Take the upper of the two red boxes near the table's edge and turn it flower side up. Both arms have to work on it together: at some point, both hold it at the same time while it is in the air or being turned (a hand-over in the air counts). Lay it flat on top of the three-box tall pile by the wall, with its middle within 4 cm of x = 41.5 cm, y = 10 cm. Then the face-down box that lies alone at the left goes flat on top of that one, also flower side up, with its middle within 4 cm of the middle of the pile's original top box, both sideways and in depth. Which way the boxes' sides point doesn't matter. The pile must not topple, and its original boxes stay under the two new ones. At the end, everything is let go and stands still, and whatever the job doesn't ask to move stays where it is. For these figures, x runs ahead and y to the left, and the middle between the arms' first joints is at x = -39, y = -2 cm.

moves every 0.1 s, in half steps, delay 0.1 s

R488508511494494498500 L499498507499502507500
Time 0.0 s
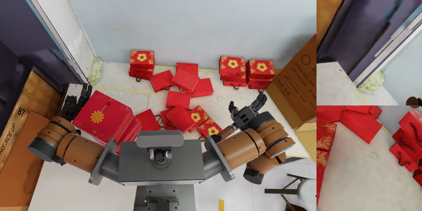C567 R624816389494561579400497494150e632809296 L358816405495534594502406535151e363816316

R478516523485488496500 L498498514497502513500
R458528538476478491500 L500496526498504524500
R439538548467468486500 L500492534497506534500e443496481
R424544554461460481500 L501488543497506541500e431492479
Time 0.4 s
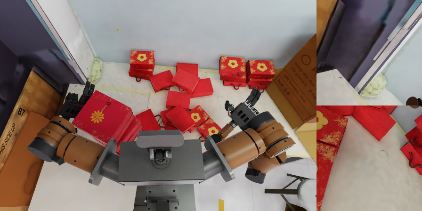C567 R617821395488573567402501481150e635808298 L358815410492535593516408536151e359816317

R413548558458454478500 L509488546497508547500
R408548554461452475500 L510480550503506549500
R408546551462450474500 L512474551507506548500
R406544544465446473500 L516472547509508546500
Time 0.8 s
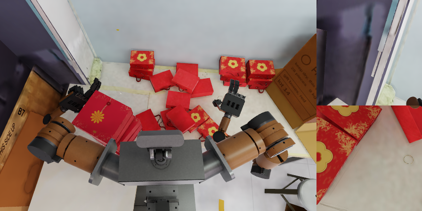C567 R598833407485593535415507447150e642807305 L359811420484530594548419534151e347813317

R407540537468444473500 L518468541510510547500
R409536528472442471500 L519466534511512546500e440474525
R408532523475440474500 L518466528511514546500e436470527
R413530514479436475500 L517468520513516547500
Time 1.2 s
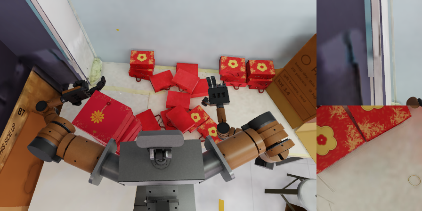C567 R577842414498600506448504415150e648805318 L363804429484517597576439523151e336809323

R414526507482434477500 L513464519517516545500
R422520497485434480500 L507464514515518544500
R427514491488432483500 L502464510514518546500
R437510484492434485500 L496464507515520544500
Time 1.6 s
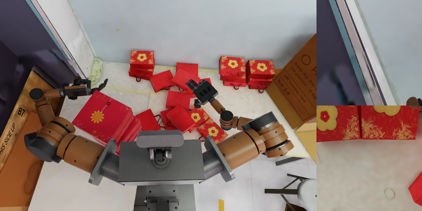C567 R558848413514599496497496400150e654799334 L366797432493502600594467507151e324800332

R445506478493436486500 L493464505514520543500
R456502471495436488500 L493466505514520543500
R463498469496438489500 L495466503515522544500
R468496466499440492500 L496466505515522544500
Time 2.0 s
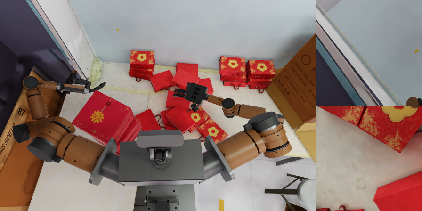C567 R546850406525597500545489412150e656790351 L365790433511491599599500489151e314788341

R471494460501438493500 L498466506515520544500
R476494454499438494500 L499466507515520544500e465420536
R480494452501438496500 L502466507515522544500e469416537
R484494448503436500500 L506470508515524544500
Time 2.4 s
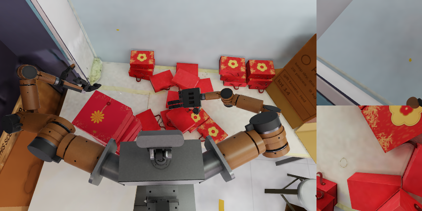C567 R541849396527596513581485443150e650786360 L365783434530487594591534476151e306772349

R488496443503434503500 L511468509514524543500
R492496447502440504500 L512472507513520537500
R496494452502446507500 L515476507513520534500
R497494466501462506500 L512484505508514525500
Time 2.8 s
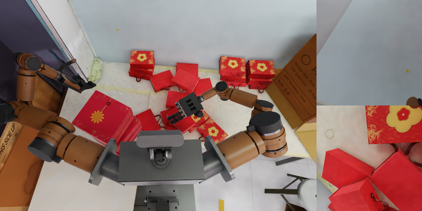C567 R539848384514596526598489487150e641785367 L367776436549489586571562467151e304756356

R499496479499476504500 L507490504506510515500
R500498490500488503500 L503496503502506507500
hold
hold
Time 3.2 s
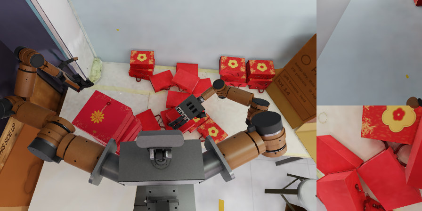C567 R538847380508596527600491502150e636785369 L368775436556492583563569465151e304749359

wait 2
R500514500
R500530500
R498540499
R498544499
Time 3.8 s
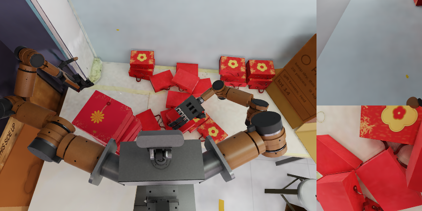C567 R538851380507596528600492502150e635786368 L368775436556492583563569465151e304748359

R500542497
R500538497
R501530498
R501524498
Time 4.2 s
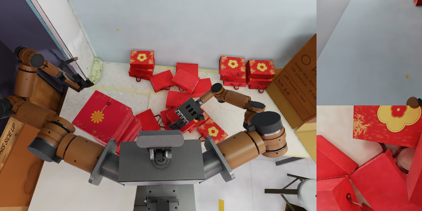C567 R538860380508596528600491502150e632789366 L368775436556492583563569465151e304748359

R498512499500500500478
R495502496500500500478
R494500495500500500481
R492500494500498500482
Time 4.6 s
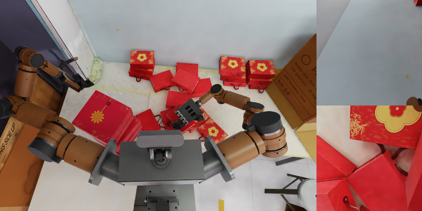C567 R538862380508596528600491502123e630790366 L368775436556492583563569465151e304748359

R489500491500500500484
R486500491500500500491
R492494494500500500495
R497490500
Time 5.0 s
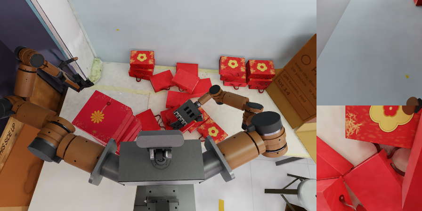C567 R536862378508596528600491503102e630790366 L368775436556492583563569465151e304748359

R496474507
R494460513
R491452524
R487446528
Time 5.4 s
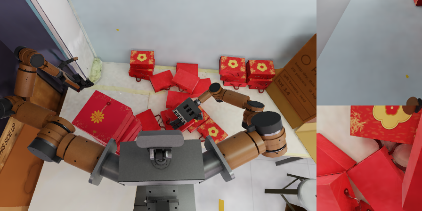C567 R535855380508596527600491502102e630788368 L368775436556492583563569465151e304748359

R488456527
R491468521
R495484512
R499496504
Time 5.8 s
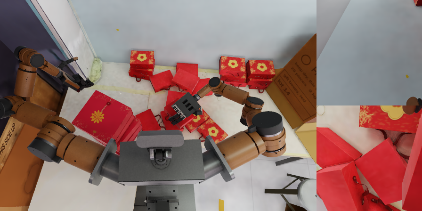C567 R533847384508596528600491502102e628784371 L368775436556492583563569465151e304748359

hold
hold
R493492505493508499500 L509500502503504505500
R487486510487516500500 L516498506505506509500
R476476522477532502500 L528498507509514518500
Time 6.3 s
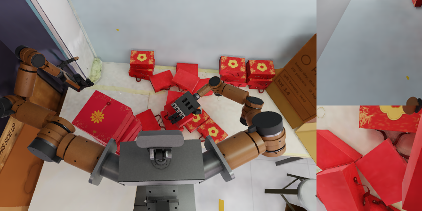C567 R532846385509597524600491498102e628785371 L370775437557492581560571465151e304745360

R470468533466544503500 L538498508511520525500
R464460540458550504500 L549502510513522529500
R460456545452554504500 L559504513514526530500
R459454549450554508500 L565510512514528530500
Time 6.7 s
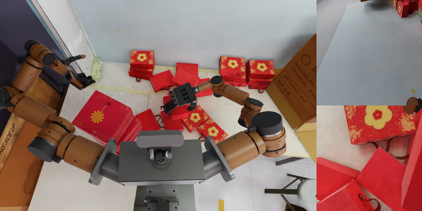C567 R524838393510599492594488467102e628787370 L379774439570496571541584464151e307730363

R461454551448552509500 L571514512514528530500
R461456553447550508500 L575518510514526527500
R462458555445548509500 L578520510515526526500
R461458556443546512500 L579522508515526526500
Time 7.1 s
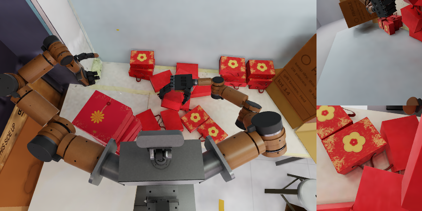C567 R516828404493587451576473441102e626790367 L395777442583505555515594469151e320713371

R463458557442544514500 L579524506515526523500
R464460559442542517500 L581526502516526521500
R465460562442542517500 L581526500516526521500
R465462562439540517500 L581528497516526521500
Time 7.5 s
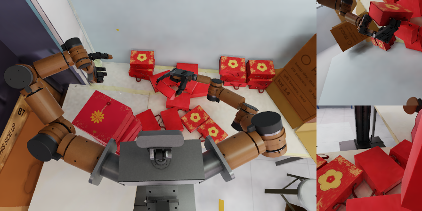C567 R508819418463555425558451435102e621793365 L412781443591514539494598480151e336706378

R465462562439538520500 L582528498517526520500
R466464563440536523500 L582528495517526517500
R466464563440534523500 L582528492517526517500
R468466564440534523500 L581530490517526517500
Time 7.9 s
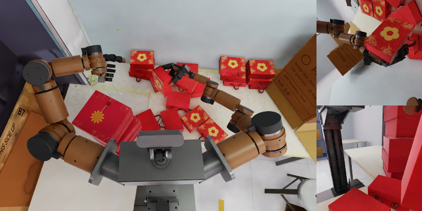C567 R500810432435509425550431448103e615794363 L430787443595522524478597496151e354704382

R469466563438532524500 L581530490518526515500
R469466563437530526500 L581528487518528515500
R469468563440530525500 L581528484520528514500
R472472552445526525500 L574526486517524511500e580500491
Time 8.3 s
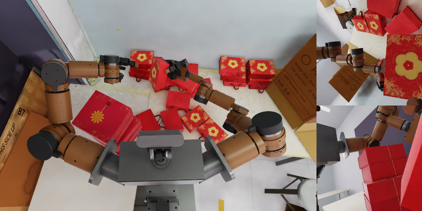C567 R494803447421463451554421472102e608793365 L448793441595531508468593516151e371705384

R474474546450522523500 L566524487515522510500e574500486
R483482533464514515500 L545516490512516507500
R487486518477508509500 L529512490506510505500
R494494511489506504500 L514504496
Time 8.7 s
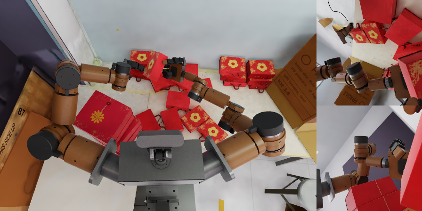C567 R490799455423440478563423490102e601790366 L460797438593537498466589529151e384706382

R497496500 L504502498
R500500500
hold
hold
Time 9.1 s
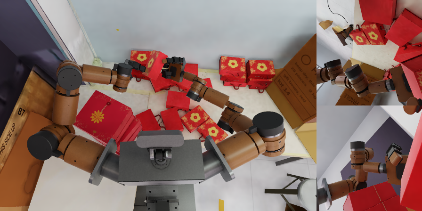C567 R489798456423439481563423491102e600790366 L461797438593537497465589530151e385706382

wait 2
L503498503497500500500
L506498505493502502500
L513502503495502503500
L519508503
